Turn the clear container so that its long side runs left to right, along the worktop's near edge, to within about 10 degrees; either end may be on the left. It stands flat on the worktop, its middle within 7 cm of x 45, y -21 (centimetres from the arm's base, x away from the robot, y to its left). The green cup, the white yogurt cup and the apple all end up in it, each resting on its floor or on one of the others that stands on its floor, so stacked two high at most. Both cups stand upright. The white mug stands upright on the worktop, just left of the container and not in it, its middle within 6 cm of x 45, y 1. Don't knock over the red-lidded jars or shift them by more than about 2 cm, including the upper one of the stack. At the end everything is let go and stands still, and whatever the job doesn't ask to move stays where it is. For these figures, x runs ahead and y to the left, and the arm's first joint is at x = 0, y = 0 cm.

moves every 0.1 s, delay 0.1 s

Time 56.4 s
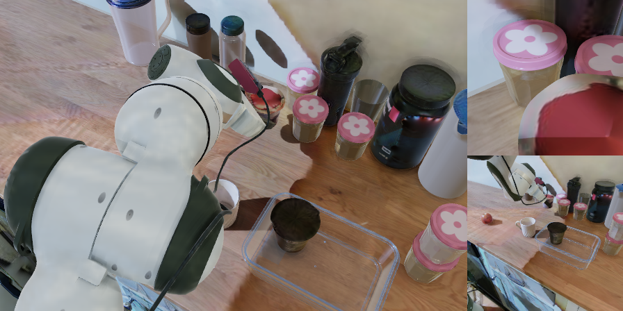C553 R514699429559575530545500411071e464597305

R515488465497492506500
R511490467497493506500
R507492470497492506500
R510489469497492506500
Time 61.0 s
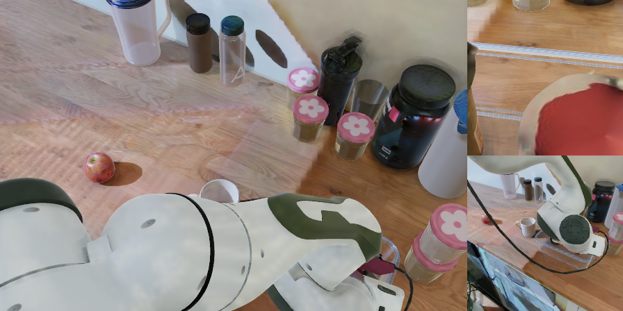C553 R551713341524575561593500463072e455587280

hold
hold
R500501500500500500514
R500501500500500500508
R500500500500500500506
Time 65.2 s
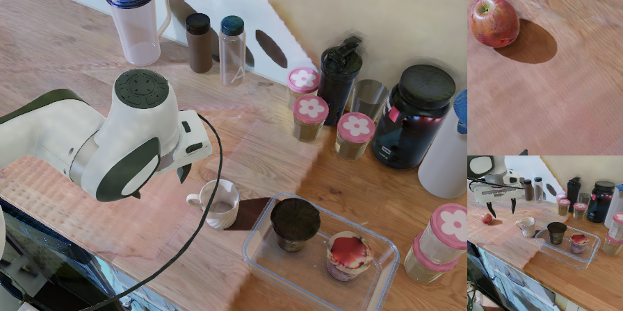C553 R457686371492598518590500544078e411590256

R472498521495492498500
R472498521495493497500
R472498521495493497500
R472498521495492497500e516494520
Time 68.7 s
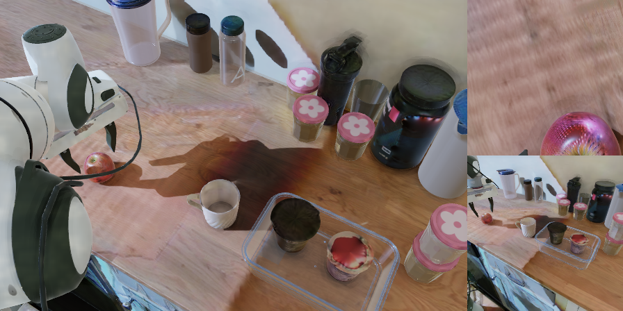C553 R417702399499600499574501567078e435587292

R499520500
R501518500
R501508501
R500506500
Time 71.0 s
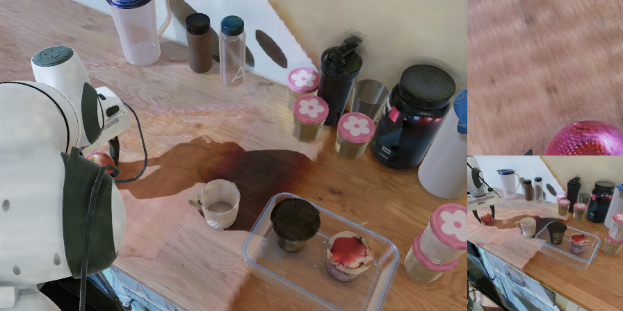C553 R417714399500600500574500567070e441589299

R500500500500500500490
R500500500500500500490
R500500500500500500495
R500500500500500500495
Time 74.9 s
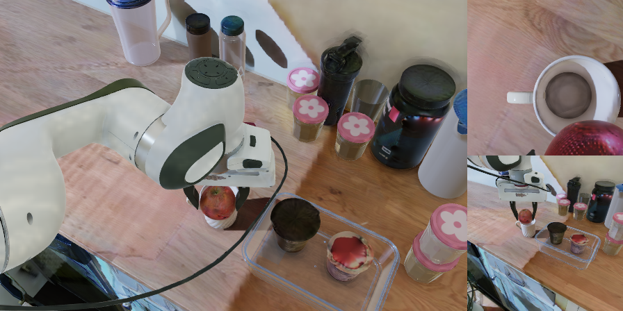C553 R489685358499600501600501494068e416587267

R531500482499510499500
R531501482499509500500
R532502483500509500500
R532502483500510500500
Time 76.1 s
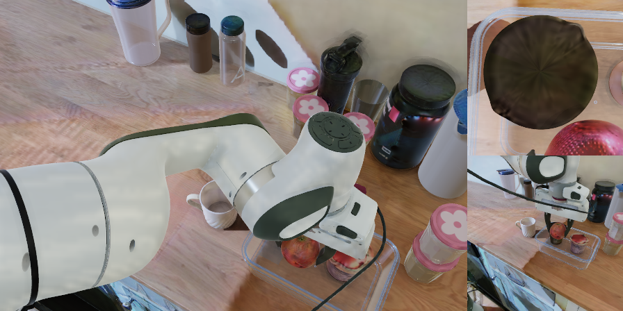C553 R526690336499600500588501453068e430585275

R510534495499503500500
R505531498
R502521501
R502517500
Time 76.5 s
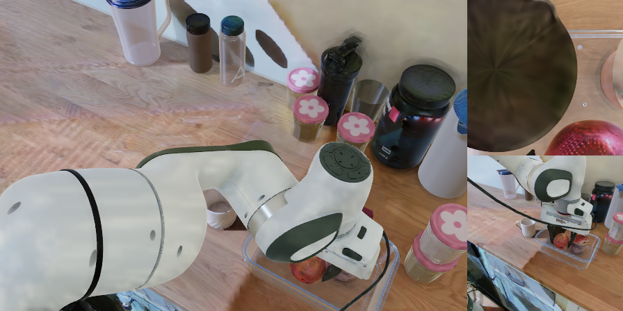C553 R529702334499600500586501450068e438585278

R501515500
R501517500
R502514500
R502510500
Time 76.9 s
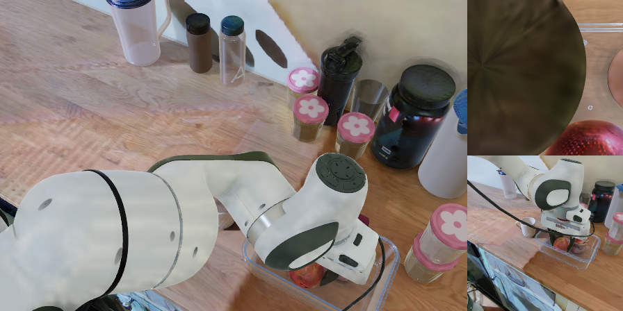C553 R529708334499600500586501450068e441585279

R501509500
R500507501
R501507500
R501507500
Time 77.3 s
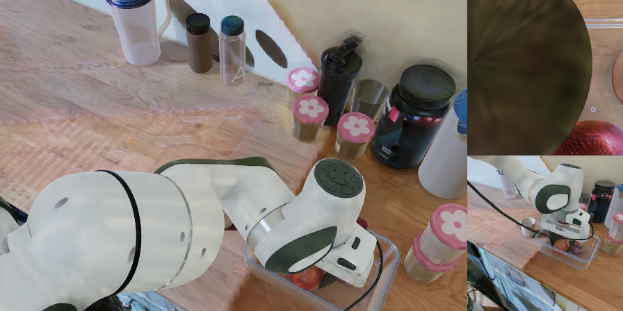C553 R530710334499600500586501450068e443585280

R501509500
R501507500
R501503500
R501502500
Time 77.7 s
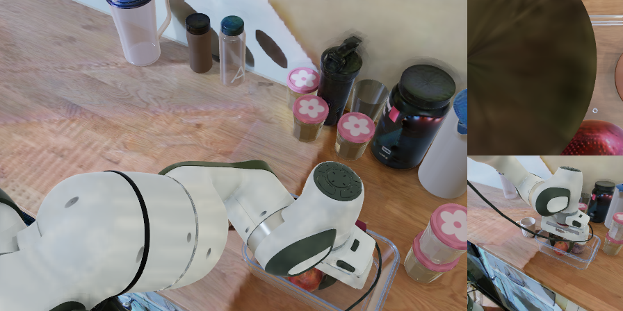C553 R530712334499600500586501450068e444585280

R501502500
R501502500
R501502500
R501502500
R501502500
R501502500
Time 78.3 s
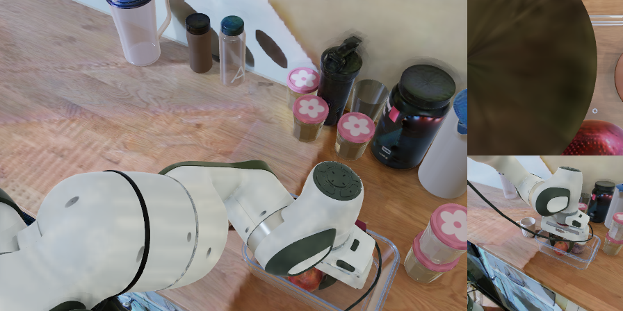C553 R530712334499600500586500450068e445585280

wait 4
R501501500500500499514
R501500500500500499512
R500486500500500500508
R499470500
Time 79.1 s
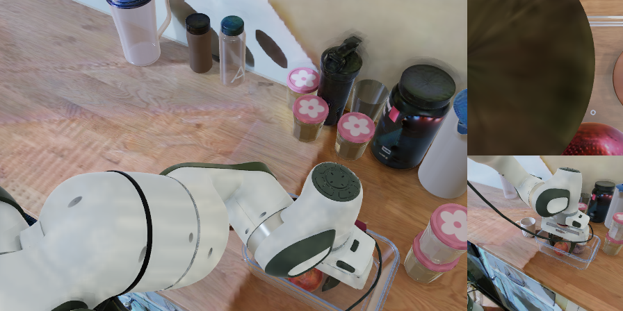C553 R530713334500600500586500450078e444585280

R498451500
R496446499
R496452500
R497460500
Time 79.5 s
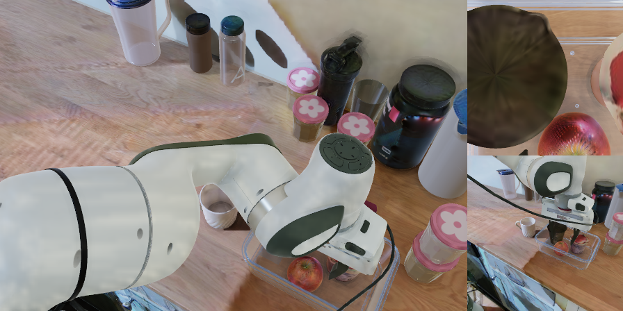C553 R531694334501600500586499449078e435584277

R498467500
R497467500
R496479500
R496493500
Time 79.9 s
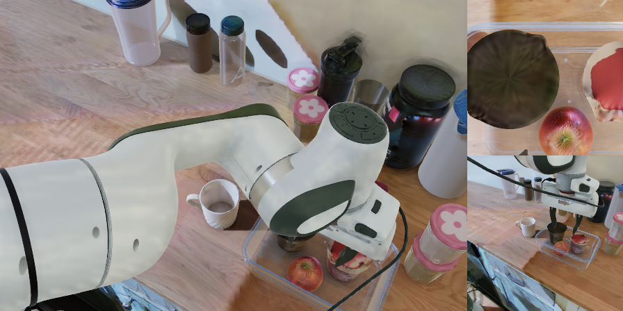C553 R531681334501600500586499449078e430585275

R497502500
hold
R499498501
hold
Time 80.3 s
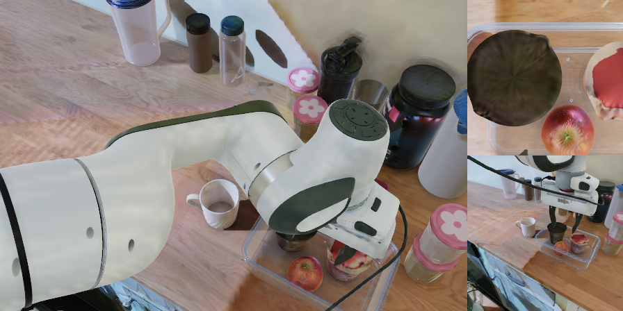C553 R530681334500600500586500450078e430585275

hold
hold
hold
hold
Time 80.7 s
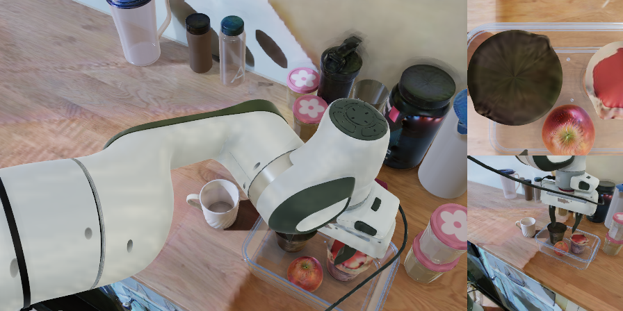C553 R530680334500600500586500450078e430585275

hold
hold
hold
hold
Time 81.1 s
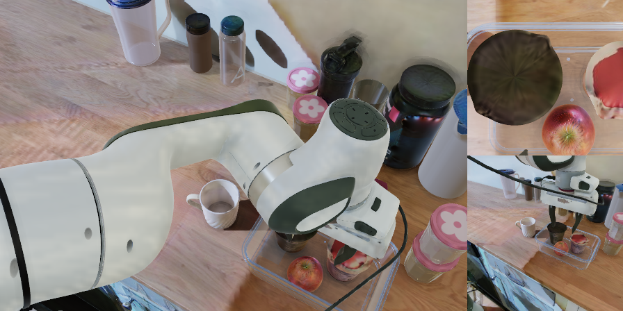C553 R530680334500600500586500450078e430585275

hold
hold
hold
hold
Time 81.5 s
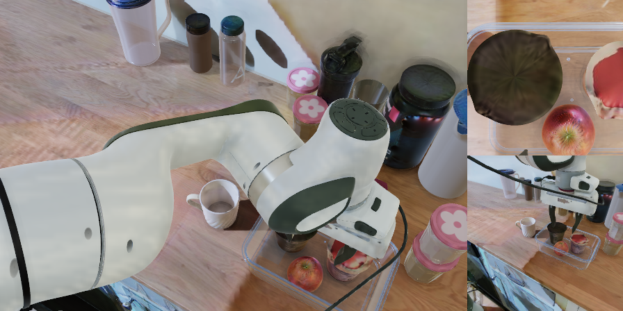C553 R530680334500600500586500450078e430585275

hold
hold
hold
hold
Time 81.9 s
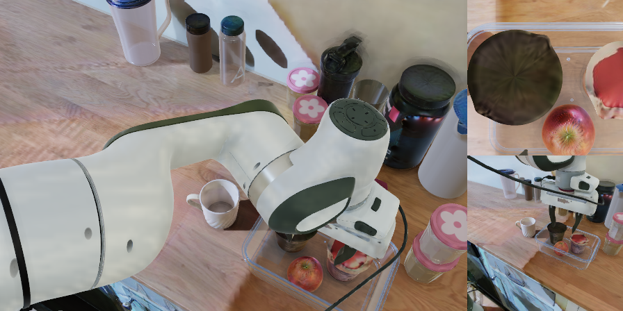C553 R530680334500600500586500450078e430585275

done
